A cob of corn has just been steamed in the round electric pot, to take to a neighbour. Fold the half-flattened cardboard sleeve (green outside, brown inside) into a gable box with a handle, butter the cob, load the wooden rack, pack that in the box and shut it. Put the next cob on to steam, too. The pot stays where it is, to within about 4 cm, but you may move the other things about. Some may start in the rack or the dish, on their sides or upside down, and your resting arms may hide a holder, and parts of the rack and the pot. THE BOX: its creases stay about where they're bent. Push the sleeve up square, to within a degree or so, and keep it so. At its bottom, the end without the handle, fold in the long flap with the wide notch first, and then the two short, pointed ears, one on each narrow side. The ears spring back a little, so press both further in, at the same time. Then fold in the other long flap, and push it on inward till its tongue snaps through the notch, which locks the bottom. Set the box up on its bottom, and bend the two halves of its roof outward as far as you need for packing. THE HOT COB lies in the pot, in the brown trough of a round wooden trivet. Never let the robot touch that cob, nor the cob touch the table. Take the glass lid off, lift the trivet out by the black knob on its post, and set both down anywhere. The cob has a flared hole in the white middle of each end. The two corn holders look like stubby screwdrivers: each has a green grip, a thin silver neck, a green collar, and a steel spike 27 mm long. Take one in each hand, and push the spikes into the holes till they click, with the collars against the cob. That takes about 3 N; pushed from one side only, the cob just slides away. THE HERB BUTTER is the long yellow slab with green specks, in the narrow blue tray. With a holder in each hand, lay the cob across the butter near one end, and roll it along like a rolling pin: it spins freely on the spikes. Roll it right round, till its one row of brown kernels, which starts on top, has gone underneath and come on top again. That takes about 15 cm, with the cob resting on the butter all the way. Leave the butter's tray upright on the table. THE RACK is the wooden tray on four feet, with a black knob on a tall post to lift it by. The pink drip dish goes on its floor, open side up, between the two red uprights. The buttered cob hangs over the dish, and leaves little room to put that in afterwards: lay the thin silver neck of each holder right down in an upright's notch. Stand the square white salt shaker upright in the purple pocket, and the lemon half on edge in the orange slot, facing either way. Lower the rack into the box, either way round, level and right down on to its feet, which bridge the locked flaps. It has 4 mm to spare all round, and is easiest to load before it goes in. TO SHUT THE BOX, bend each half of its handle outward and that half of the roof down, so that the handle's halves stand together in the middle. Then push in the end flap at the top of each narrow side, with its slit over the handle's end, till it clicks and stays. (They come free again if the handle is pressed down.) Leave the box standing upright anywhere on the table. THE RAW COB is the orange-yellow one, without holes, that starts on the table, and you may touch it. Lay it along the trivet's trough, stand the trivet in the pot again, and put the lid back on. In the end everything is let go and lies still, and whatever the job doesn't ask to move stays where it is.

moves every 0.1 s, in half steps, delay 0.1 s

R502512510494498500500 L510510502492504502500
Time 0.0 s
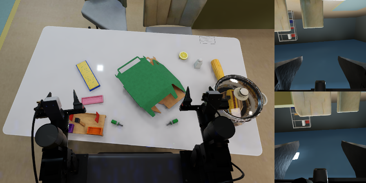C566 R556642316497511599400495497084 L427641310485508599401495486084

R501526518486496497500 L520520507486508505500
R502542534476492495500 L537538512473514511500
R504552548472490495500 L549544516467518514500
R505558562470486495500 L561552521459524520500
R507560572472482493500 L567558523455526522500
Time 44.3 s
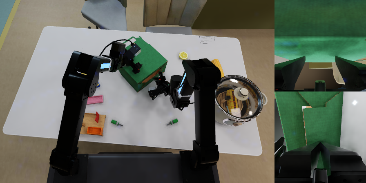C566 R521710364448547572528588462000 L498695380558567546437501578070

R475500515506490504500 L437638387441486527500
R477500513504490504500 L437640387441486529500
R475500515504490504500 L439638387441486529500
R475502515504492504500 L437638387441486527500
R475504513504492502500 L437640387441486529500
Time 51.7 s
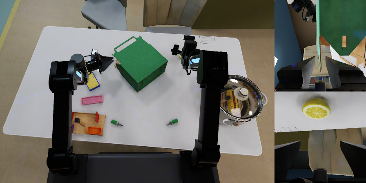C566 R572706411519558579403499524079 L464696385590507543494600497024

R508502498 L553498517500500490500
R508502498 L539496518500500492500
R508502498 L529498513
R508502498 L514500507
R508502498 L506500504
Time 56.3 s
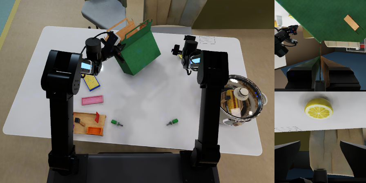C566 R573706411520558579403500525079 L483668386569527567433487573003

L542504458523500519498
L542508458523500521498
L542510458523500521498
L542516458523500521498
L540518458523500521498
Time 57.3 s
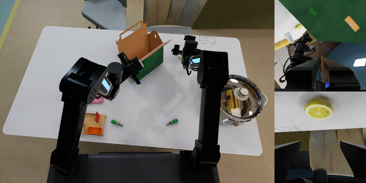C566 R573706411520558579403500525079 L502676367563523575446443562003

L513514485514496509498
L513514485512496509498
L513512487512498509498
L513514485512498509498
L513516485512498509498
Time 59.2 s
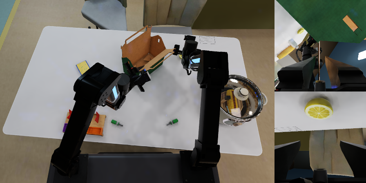C566 R573706411520558579403500525079 L507681361559520578452430553023

hold
L494498492
L489496485
L477492473
L470484465
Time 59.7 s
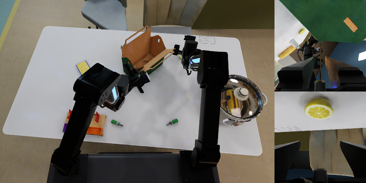C566 R573706411520558579403500525079 L505681358559521578452431554023

L462482456
L456482450500502500500
L437490441488512503500
L421496436478518505500
L411506434472522509505
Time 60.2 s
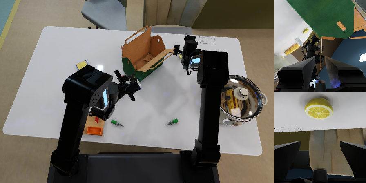C566 R573706411520558579403500525079 L491679346561527574455435561023

L413514428468524508505
L416516422468528508506
L416516420467528510500
L416516420465528510505
L416518416464528508500
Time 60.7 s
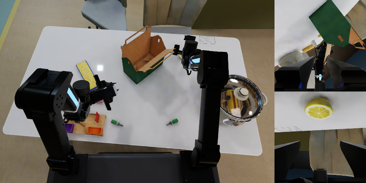C566 R573706411520558579403500525079 L468680331569547555470449581032

L416520412464528508500
L418516408464528506500
L418512406464528506506
L420508404466528504505
L422506406466530504505
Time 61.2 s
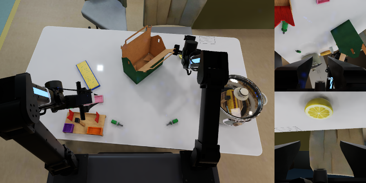C566 R573706411520558579403500525079 L446684315572564528488472595038

L420504406466530504500
L430500415468526502500
L440498423472522501500
L455496440478518501500
L466494450480516499500
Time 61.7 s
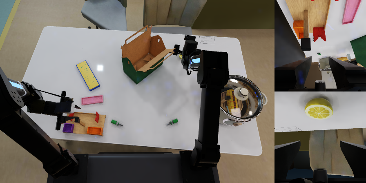C566 R573706411520558579403500525079 L427687300570572502504493600040

L480492465486510497500
L491490472488506495500
L501488482492504496500
L507488486494502496500
L508488490496502494500
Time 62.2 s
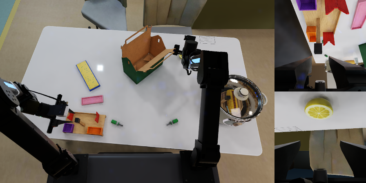C566 R573706411520558579403500525079 L423687296569573495509499600040

L508490490496502494500
L508490490496502494500
L508488490
L508488490
L508488490
L508488490
L508488490
L508488492
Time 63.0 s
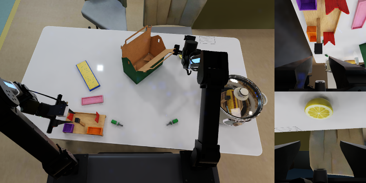C566 R573706411520558579403500525079 L424687296569572494510500600040

L506492494
L502496498
L502496498
L502496498
L502496498
L502496498
L502496498
L502496498
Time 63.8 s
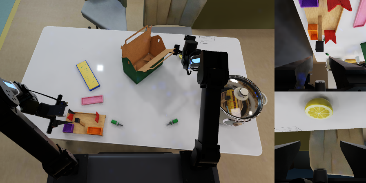C566 R573706411520558579403500525079 L424686295570571493510500599040

hold
hold
hold
R498516490 L502502498500498500500
R495532482 L504506498
R493546478 L504508500
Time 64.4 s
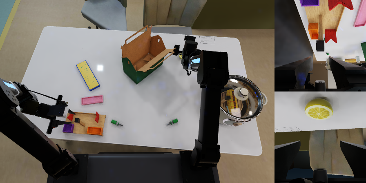C566 R573709410521558579403500525079 L425686295571570492510501599040

R493546478 L504510502502496502500
R494530490 L504512502
R496520498 L504512502
R498514506 L504512504
R498512508 L506512502
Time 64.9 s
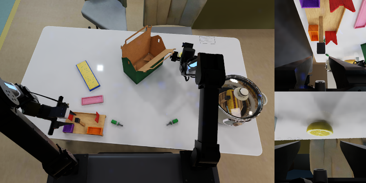C566 R572717407521558579403500525079 L425688294570571494509500600040

R501524516 L510520502
R503536522 L512526503
R503536514 L512526505
R504528508 L510524504
R502512506 L508514504
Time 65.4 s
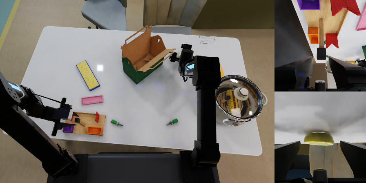C566 R573723410521558579403500526079 L427693294570571494509500600040

R498504502 L504506504
R498502500500500502460 L504502504500498498460
R498502500500500502460 L502502502500498498460
R498502500500500500460 L502502502500498498474
R498502498500500500460 L502502502500498498480
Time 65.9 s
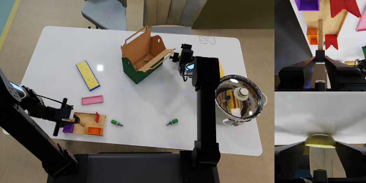C566 R573724411521557579403500526057 L427693294570571494509500600021

R498500500500500500460 L502502502500498498480
R498500500500500500460 L504502502500498500480
L504502502
hold
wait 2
R498496500498496498490 L506488504
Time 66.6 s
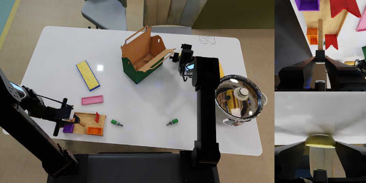C566 R573724411521558579403500526057 L427693294570571494508500600021

R498490500498492494490 L510476504
R498480500497482488490 L520452509
R496472500497476482490 L530436509
R498462500497472478490 L565450523498492494490
R498458500497468474490 L592474534496488494490
